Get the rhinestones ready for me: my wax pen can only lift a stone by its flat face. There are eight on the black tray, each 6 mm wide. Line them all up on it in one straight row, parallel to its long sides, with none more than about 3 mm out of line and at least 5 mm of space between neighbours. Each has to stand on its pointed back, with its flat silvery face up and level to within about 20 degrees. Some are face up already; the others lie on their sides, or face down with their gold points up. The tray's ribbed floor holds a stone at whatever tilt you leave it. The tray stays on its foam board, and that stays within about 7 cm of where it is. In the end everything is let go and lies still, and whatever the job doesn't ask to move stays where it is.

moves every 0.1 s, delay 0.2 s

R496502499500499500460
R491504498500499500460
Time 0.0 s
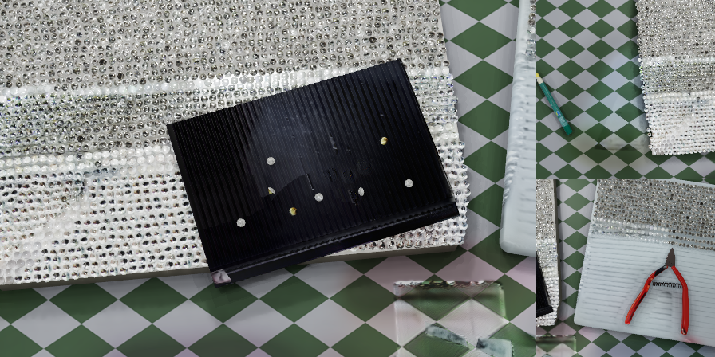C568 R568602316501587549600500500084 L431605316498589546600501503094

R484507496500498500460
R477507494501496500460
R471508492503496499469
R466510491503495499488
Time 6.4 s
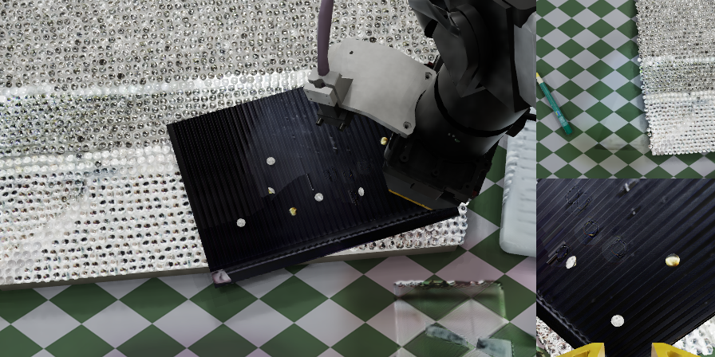C568 R525669318488599507540498592019 L431605316498589546600501503094

R497502497
R496501497
R496501497
R497501497
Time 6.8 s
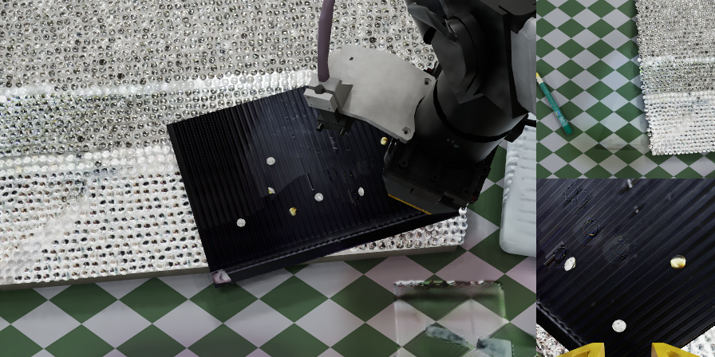C568 R525670318488599507540499592019 L431605316498589546600501503094

R497501497
R497501498
R497500499
hold
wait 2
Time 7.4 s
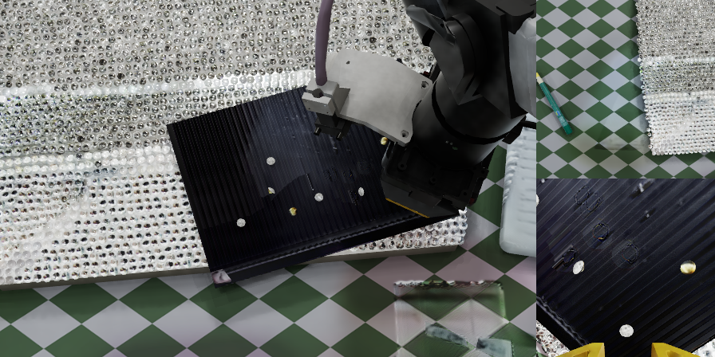C568 R525670317486599505538500592019 L431605316498589546600501503094

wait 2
R500502501
R499505501
R498507502
R498507501
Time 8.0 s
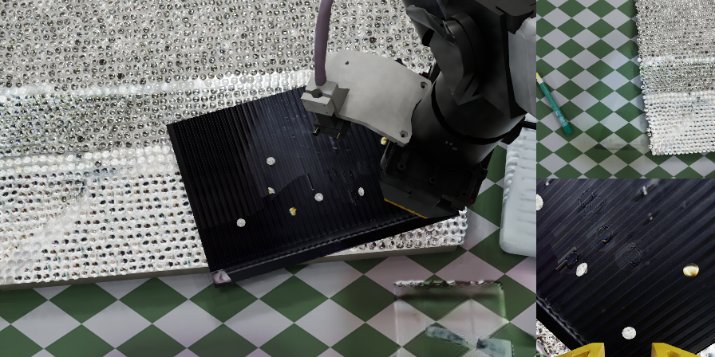C568 R524670317486599506538500592019 L431605316498589546600501503094

R498508500
R497508500
R498507499
R499505498
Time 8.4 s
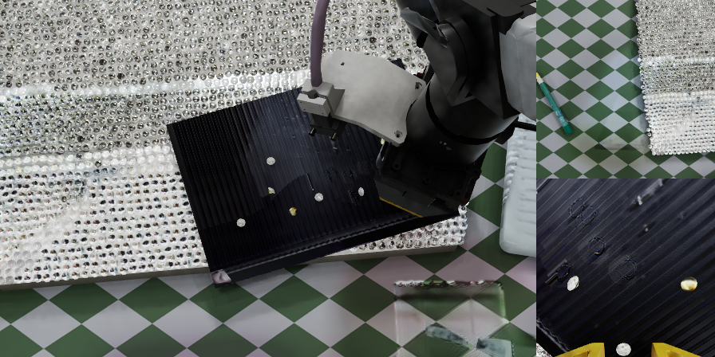C568 R523673318485599506538500593019 L431605316498589546600501503094

R500503499
hold
hold
hold
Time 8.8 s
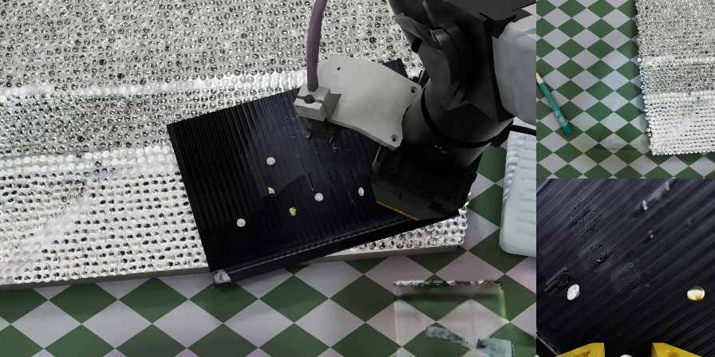C568 R523674318485599505537500593019 L431605316498589546600501503094

hold
hold
hold
hold
hold
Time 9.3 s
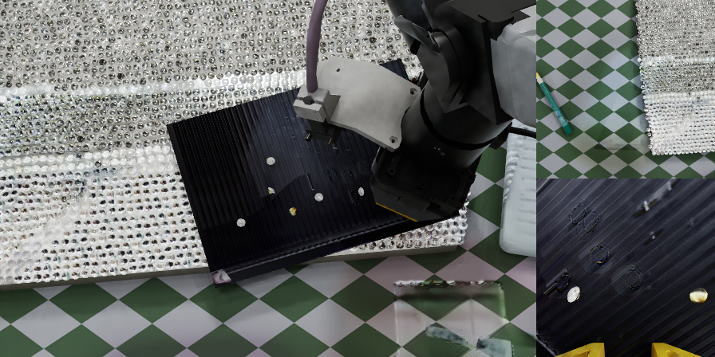C568 R523674318486599505538501592019 L431605316498589546600501503094

R501500501500500499486
R501500500500500499486
R500499501501500500495
hold
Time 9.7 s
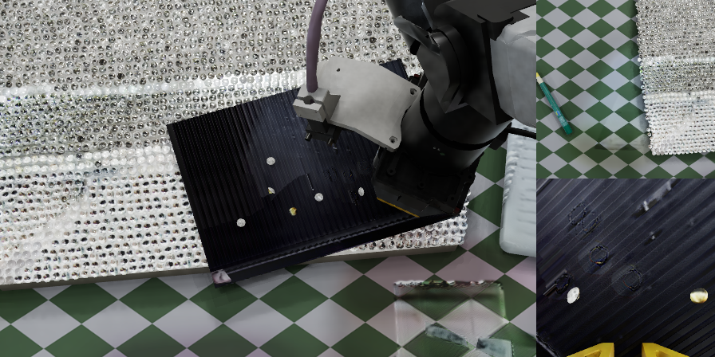C568 R523674317486599505538501592005 L431605316498589546600501503094

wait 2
R501494500
R501488500
R501478500500499499500
R500468502
R490460509505493502500
R482455513507487503500
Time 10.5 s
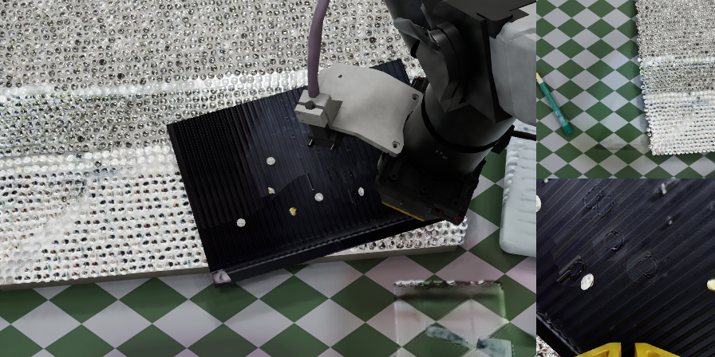C568 R524671315488599500538505592005 L431605316498589546600501503094

R469463511506480503500
R460473509506477503500
R466484507504481503500
R467493503501481501500
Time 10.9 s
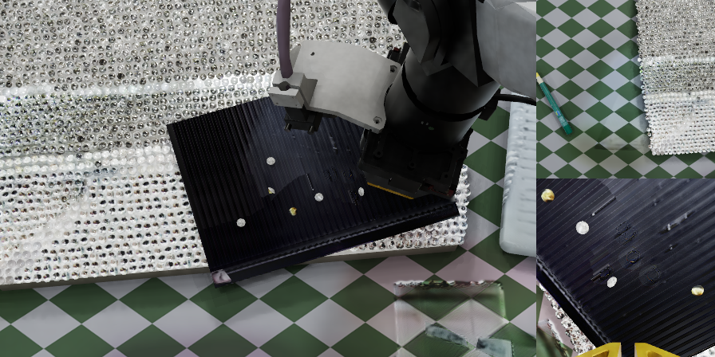C568 R516662317486599503523500597005 L431605316498589546600501503094

R464494503500480501500
R467493504501482502500
R465492503501481502500
R462492503500480502500
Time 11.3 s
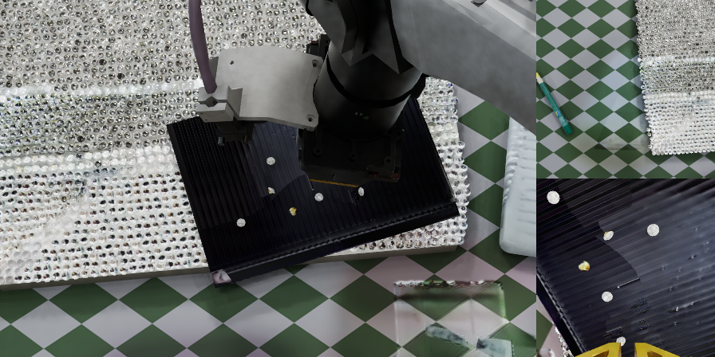C568 R505662318486599500504500600005 L431605316498589546600501503094

R465493503501482503500
R465496502500482503500
R465496502500481503500
R471496503500485503500
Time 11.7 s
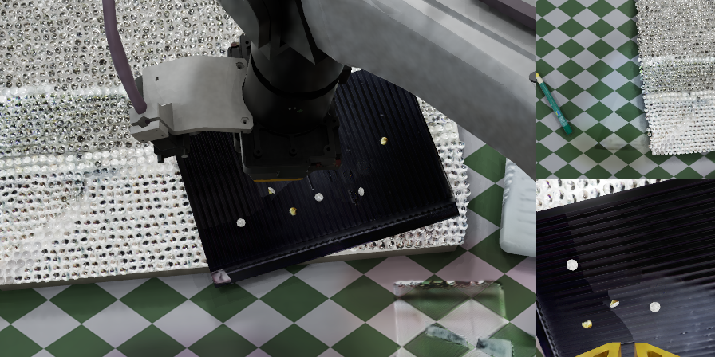C568 R495662318487599498486500599005 L431605316498589546600501503094

R478504502499488503500
R484510504499492502500
R486512504499494502500
R489511504500495503500
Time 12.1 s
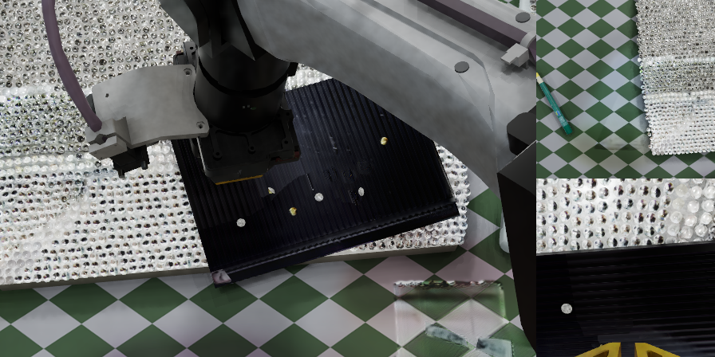C568 R489665318488599495474501597005 L431605316498589546600501503094

R491507505501497504500
R495508503500497503500
R498511500498498501500
R500513498497498500500
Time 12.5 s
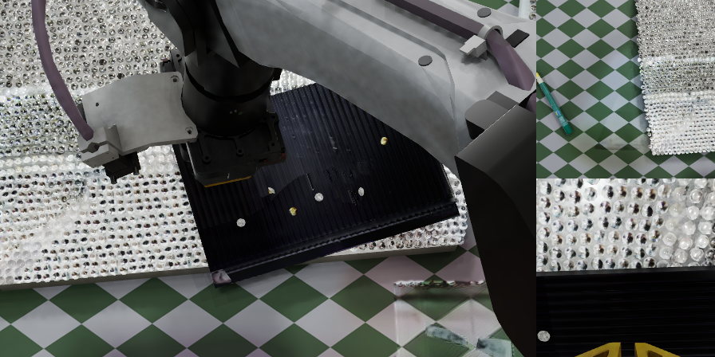C568 R486668320486599497472499596005 L431605316498589546600501503094

R501513498497498501500
R501512499
R501511499
R501508499
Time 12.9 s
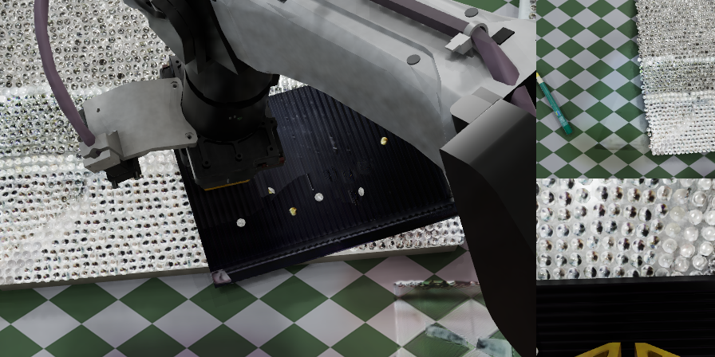C568 R486671320486599497471499596005 L431605316498589546600501503094

R501506499
R501504500
R501504500
R501503500
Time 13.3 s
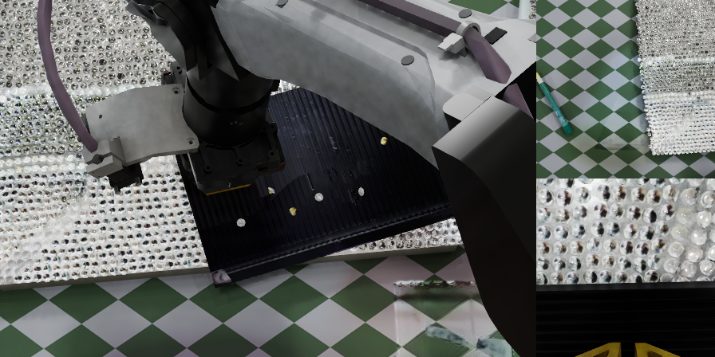C568 R486672320486599496471499596005 L431605316498589546600501503094

R501503500
R500503499
hold
hold
hold
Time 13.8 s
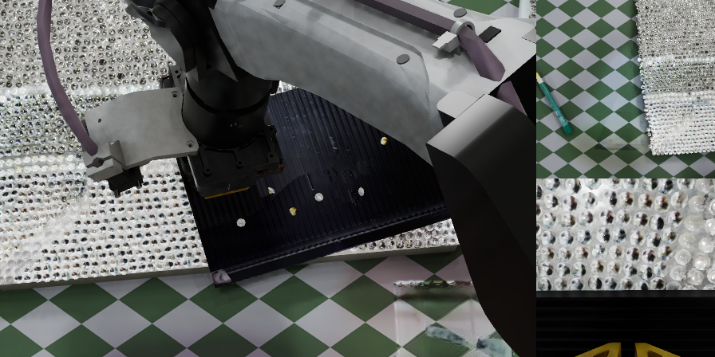C568 R486673319485599494469501595005 L431605316498589546600501503094

hold
hold
hold
hold
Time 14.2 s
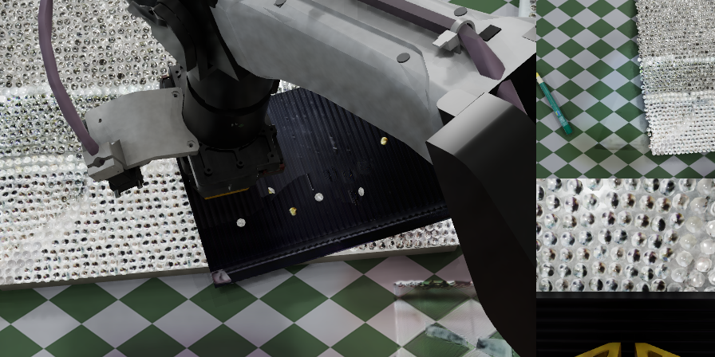C568 R486673319485599494469501595005 L431605316498589546600501503094

hold
R500500500500501499525
R500500500500501499525
R500500500501501499513
hold
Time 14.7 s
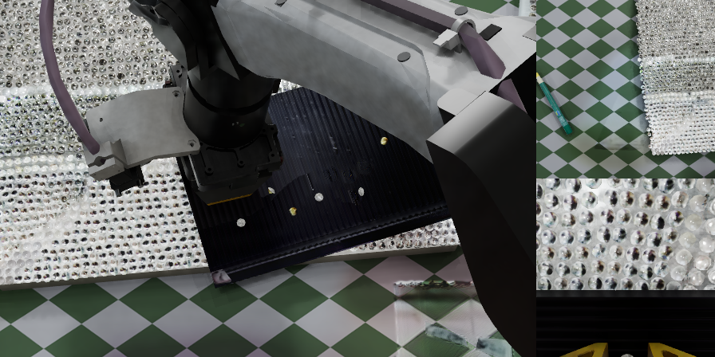C568 R486673319485599494469501595028 L431605316498589546600501503094

hold
hold
R498494501
R496489501
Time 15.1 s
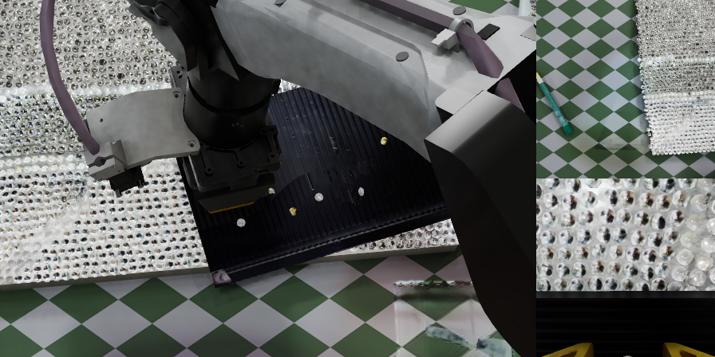C568 R486673319486599494470501595028 L431605316498589546600501503094

R494479502501499500500
R490470503
R498468495502494502500
R510471484502491502500
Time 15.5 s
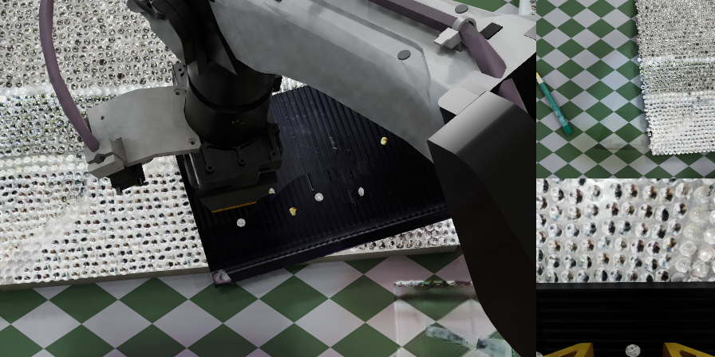C568 R486670319487599493471503596028 L431605316498589546600501503094

R511474483503490503500
R514478481503489504491
R514486481503488503491
R516492479502489502495
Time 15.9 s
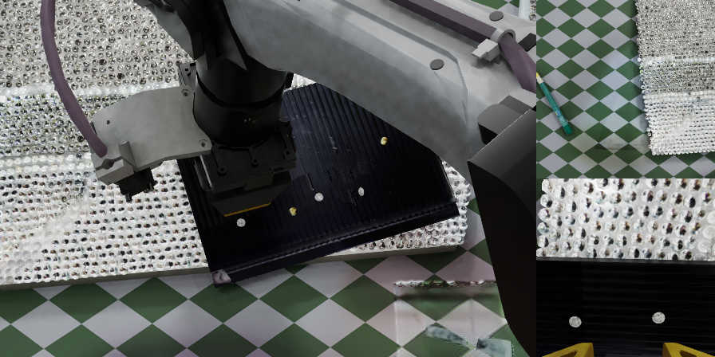C568 R490666315488599492465503594025 L431605316498589546600501503094

R508491488502491503500
R500493496503493504500
R495497500503495504500
R495500499502495503500
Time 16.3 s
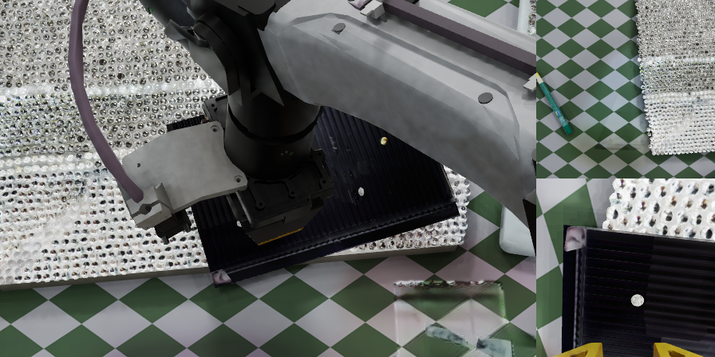C568 R494667310489599490458504591020 L431605316498589546600501503094

R495501498502496503500
R495502498501496503500
R495503497501497502500
R494504497500497502500
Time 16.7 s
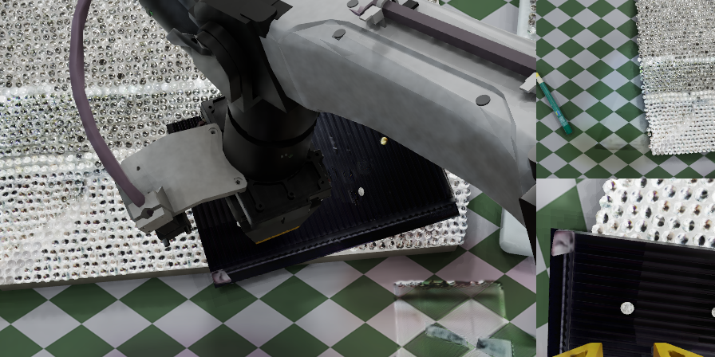C568 R494669310488599492457502590020 L431605316498589546600501503094

R494505497500497501500
R494505496499497501500
R495504495499497500500
R496503495499497500500
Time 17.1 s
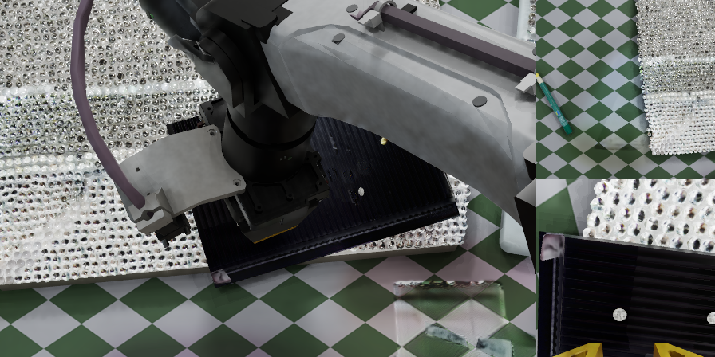C568 R493670311487599493457501590020 L431605316498589546600501503094

R496501495499497501500
R496501496
R496501496499497501500
R496501496
R497501497
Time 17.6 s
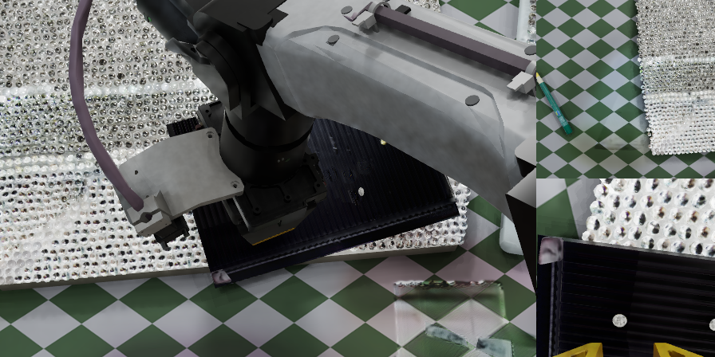C568 R493671311487599493456501590020 L431605316498589546600501503094

R498500498
hold
hold
hold
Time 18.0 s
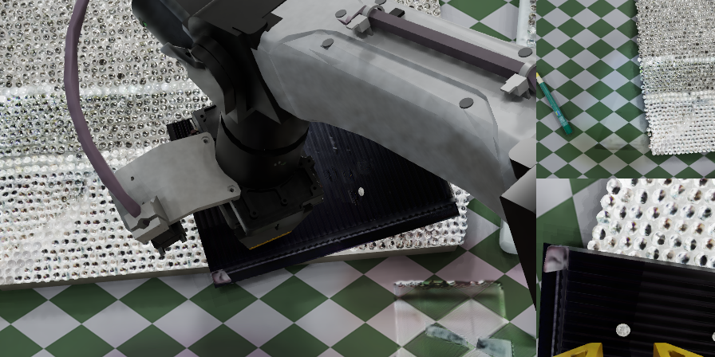C568 R492671310486599492454501589020 L431605316498589546600501503094

hold
R499503499
R498505498
R497506497
R497507497
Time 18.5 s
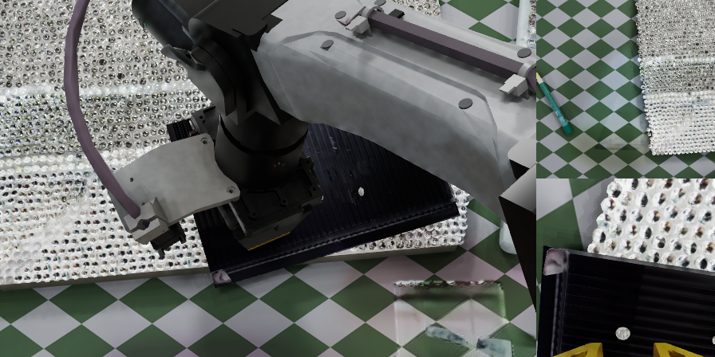C568 R491672310486599492454501589020 L431605316498589546600501503094

R497507497
R499505498
R500503499
hold
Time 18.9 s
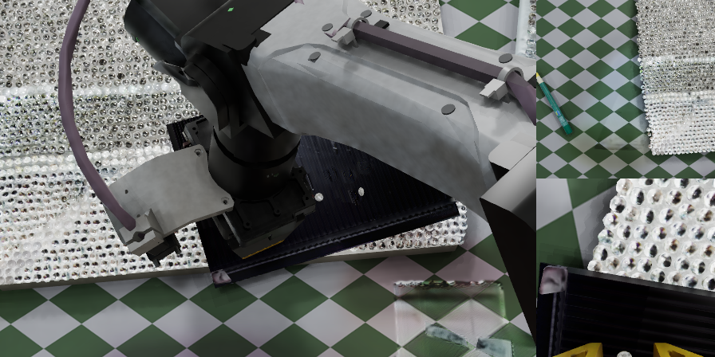C568 R490674309486599492452501588020 L431605316498589546600501503094

hold
hold
R500500500500502499485
R500500500500502499485
R500500500500501500494
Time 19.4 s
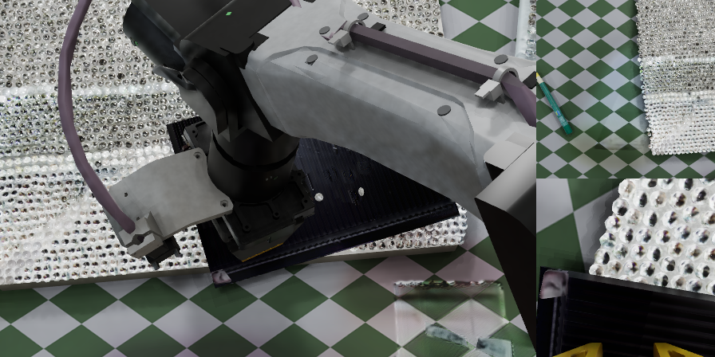C568 R490674309486599492453501588011 L431605316498589546600501503094

hold
hold
hold
R500495502500500500506
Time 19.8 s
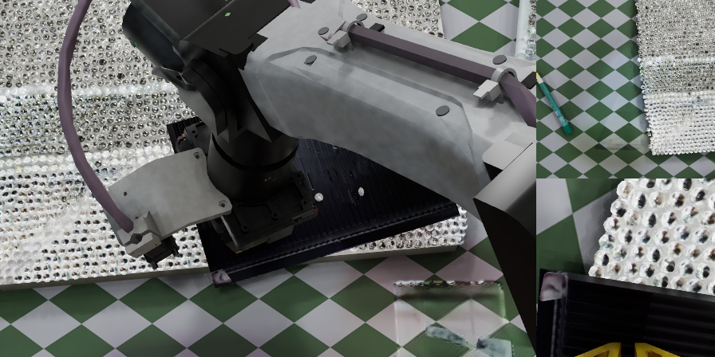C568 R490674308486599491454501589004 L431605316498589546600501503094

R500489504
R499480509501501500500
R496471515
R500470530503507502500
R506474537503512502500
R509484532502512501500
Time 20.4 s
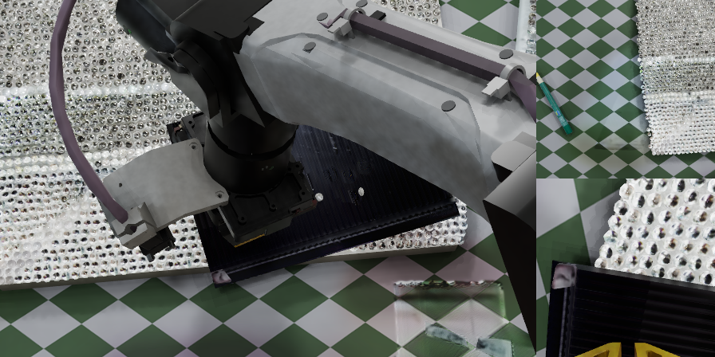C568 R490668310487599491454502589004 L431605316498589546600501503094

R510495530501511500500
R508502526501509500500
R508503524501508500500
R504503517502506500500
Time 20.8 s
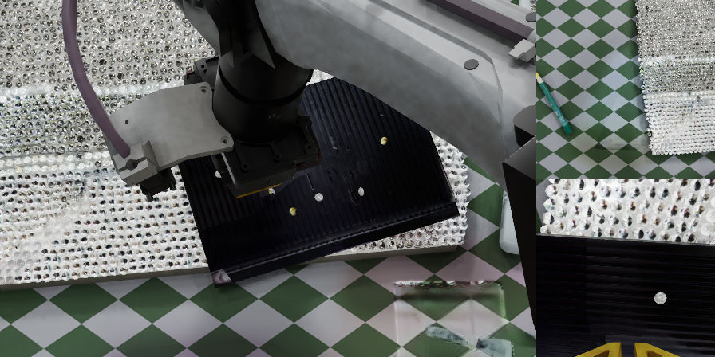C568 R492667318486599492465502593004 L431605316498589546600501503094

R498502512503504501500
R495503510503502501500
R497505506
R499506504
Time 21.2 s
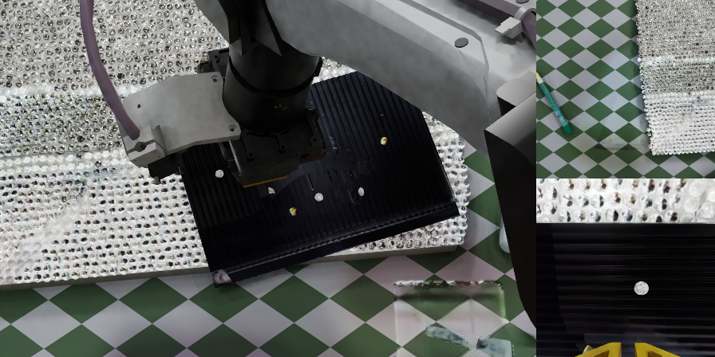C568 R493670320486599493469502595004 L431605316498589546600501503094

R499506502
R499507500
R499508498
R500506499
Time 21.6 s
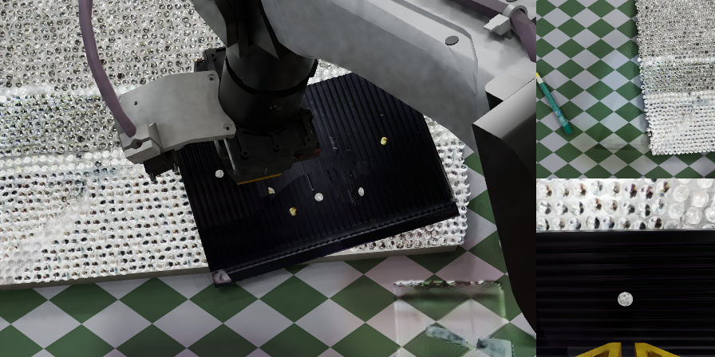C568 R492672321485599494470501595004 L431605316498589546600501503094

R501503500
R501502501
R501501501
R502501501
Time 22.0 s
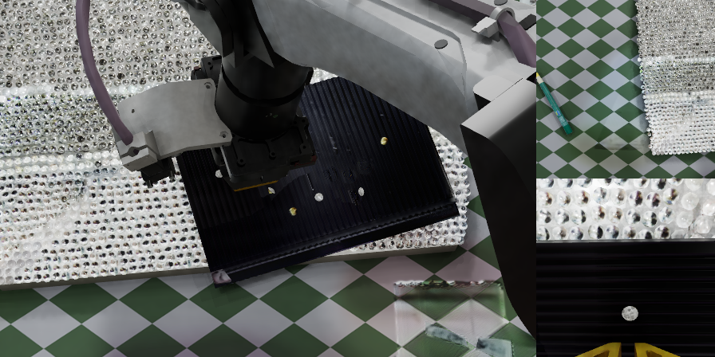C568 R491673320485599494470502595004 L431605316498589546600501503094

R502501501
R502501501
R501501501
hold
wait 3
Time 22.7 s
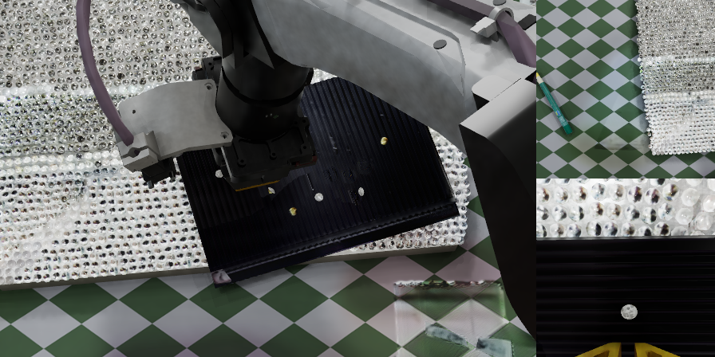C568 R492673321486599494470501595004 L431605316498589546600501503094

R500500500500500501525
R500500500500500501525
R500500499500500500514
hold
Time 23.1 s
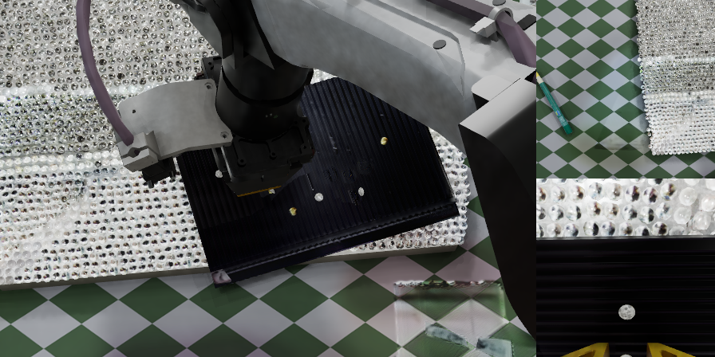C568 R492674321486599494470501595028 L431605316498589546600501503094

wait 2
R499494501
R498490502
R496481505
R493472508
R503469506503497503500
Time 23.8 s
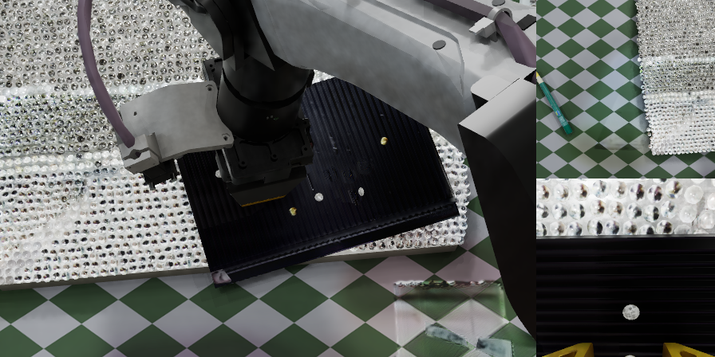C568 R492673320487599493470503595028 L431605316498589546600501503094

R516472500502494502500
R530474492502492502491
R538474489503490503491
R535477492503492503495
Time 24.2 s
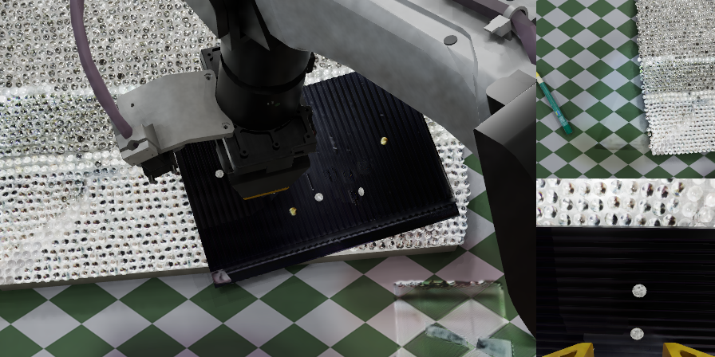C568 R495668319488599491466504594025 L431605316498589546600501503094

R529488493502491503500
R524496492502491503500
R522500492501492502500
R511499498503494503500
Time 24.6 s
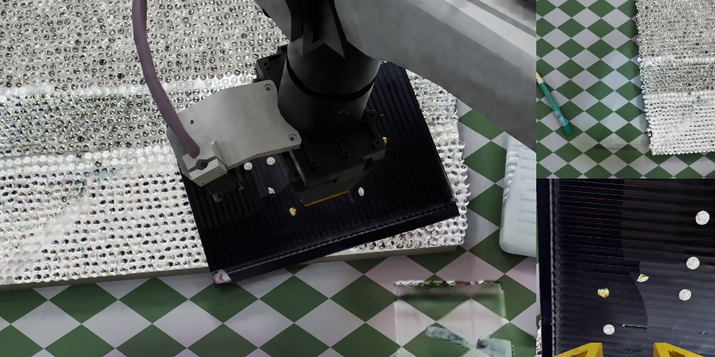C568 R505666314489599490459505591020 L431605316498589546600501503094

R503499503503496504500
R500499504503498504500
R500500504502499503500
R500500503502499503500
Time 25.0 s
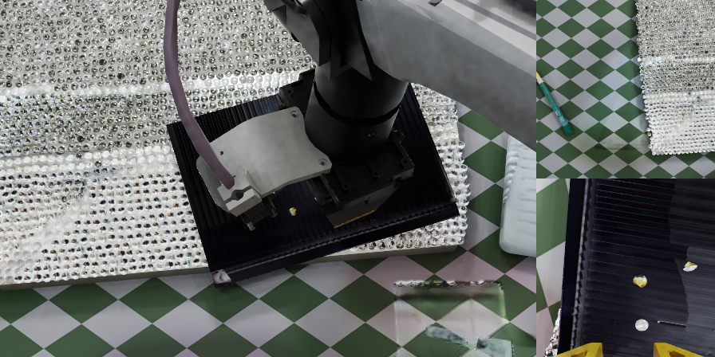C568 R507669313489599490454504589020 L431605316498589546600501503094

R500501503
R500502502
R499503502
R499502501
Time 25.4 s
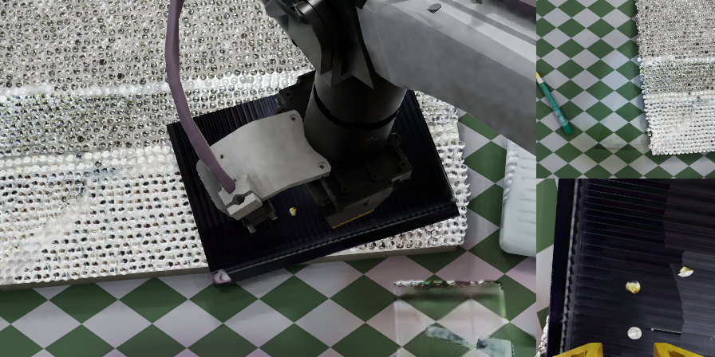C568 R507670314488599492454502589020 L431605316498589546600501503094

R500501501
hold
hold
R500503500
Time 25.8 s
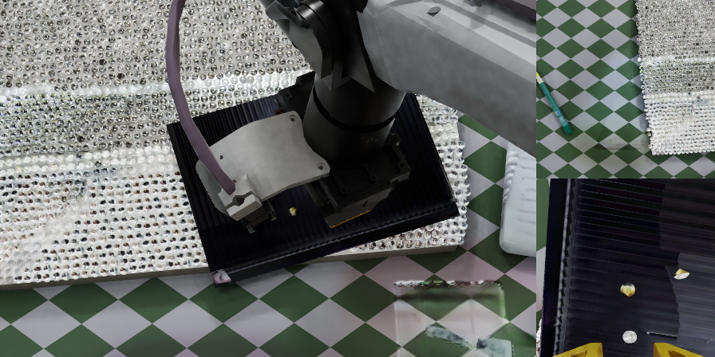C568 R507671314487599493454501589020 L431605316498589546600501503094

R499505500
R498507499499500500500
R498508498
R498509498
R498506498
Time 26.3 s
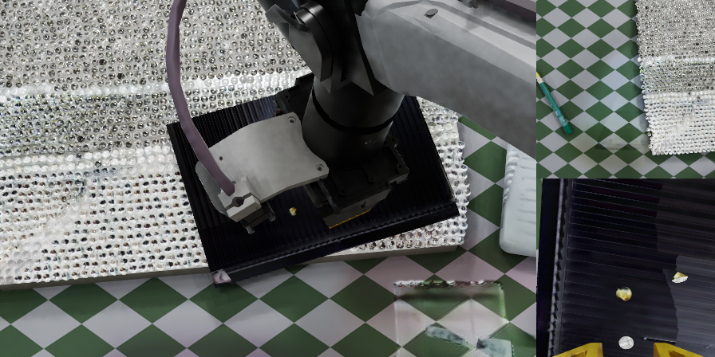C568 R507673315487599493454500589020 L431605316498589546600501503094

R499503498
R499501498
R498501498
R498501498
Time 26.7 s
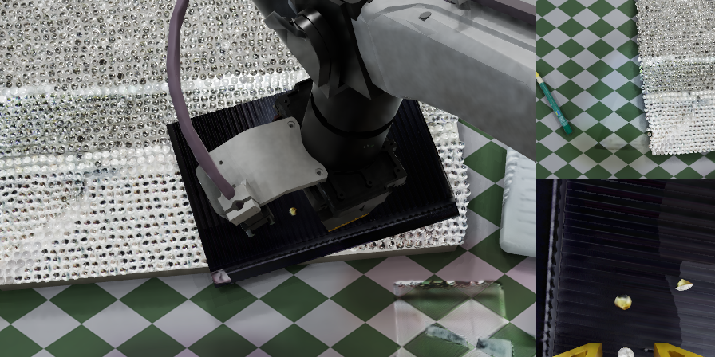C568 R507674314487599493454501589020 L431605316498589546600501503094

R498501499
hold
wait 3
R499500499500500500485
R499500499500500500485
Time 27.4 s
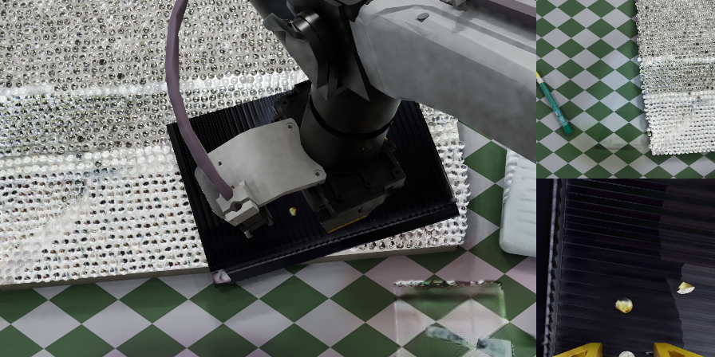C568 R506674314487599492454501589016 L431605316498589546600501503094

R500500499500500499494
hold
hold
hold
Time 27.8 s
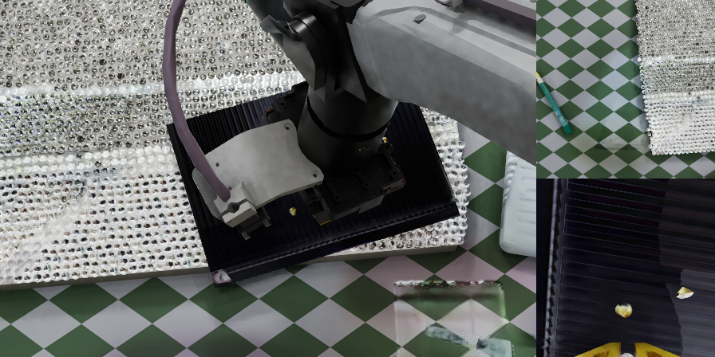C568 R506674314487599492454501589005 L431605316498589546600501503094

R500495502500500500506
R499490503
R496480507
R493471513502501501500
R493470526503507502500
R496474534503513501500
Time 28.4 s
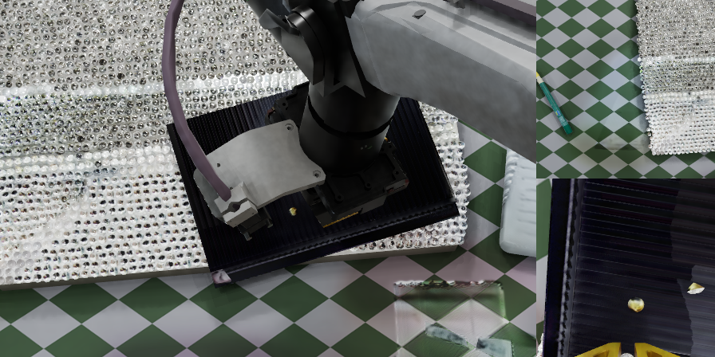C568 R506671314489599490454503589005 L431605316498589546600501503094

R499484528502512501500
R502495527502512501500
R503502525502511500500
R502502523502509500500
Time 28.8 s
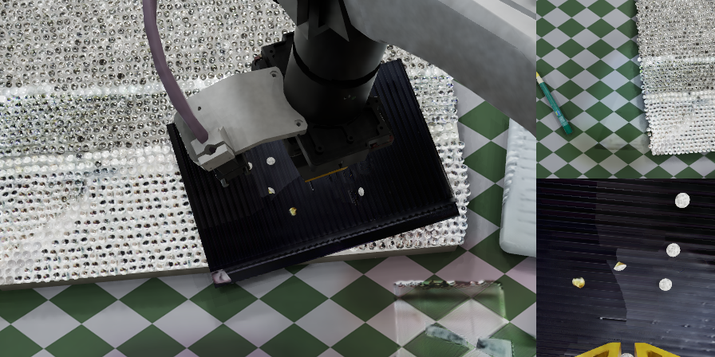C568 R504667321487599492463503593005 L431605315498589546600501503094

R500503516502506501500
R498502513504504501500
R497502510504503501500
R498505505502502500500
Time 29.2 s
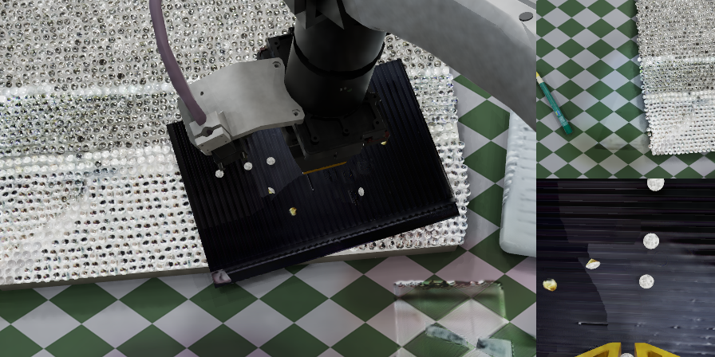C568 R503670324487599493468502595005 L431605315498589546600501503094

R500507503
R501509500
R500508499
R499507498
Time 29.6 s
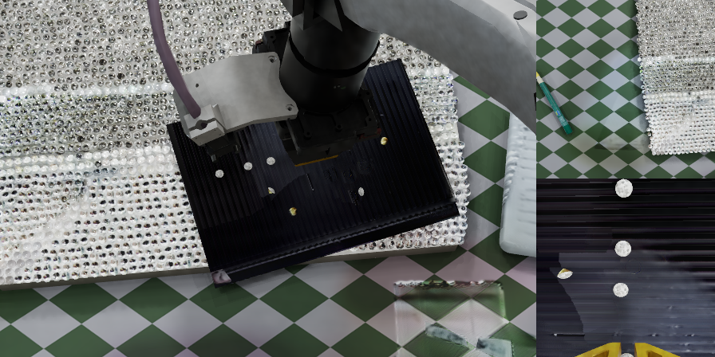C568 R503672325486599494470501595005 L431605315498589546600501503094

R499505500
R501503500
R501502501
R502501502
